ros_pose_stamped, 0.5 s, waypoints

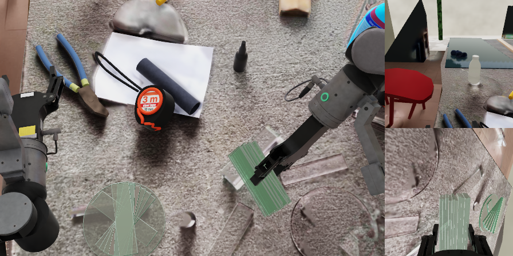R 319 -110 52, -22 65 -73, -14 72 68, 47. L 571 217 134, 96 -14 -24, -14 -99 1, 70. Camera 123 86 816, 38 -13 -92, -31 -95 0
right_pose: {position: {x: 0.3186, y: -0.1104, z: 0.0516}, orientation: {x: 0.106, y: -0.923, z: -0.361, w: 0.077}}
right_gripper: {position: 0.0472}
left_pose: {position: {x: 0.5711, y: 0.2174, z: 0.1338}, orientation: {x: 0.785, y: -0.053, z: 0.616, w: 0.048}}
left_gripper: {position: 0.0704}

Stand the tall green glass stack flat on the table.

right_pose: {position: {x: 0.3154, y: -0.1052, z: 0.0416}, orientation: {x: 0.044, y: -0.878, z: -0.472, w: 0.059}}
right_gripper: {position: 0.0346}
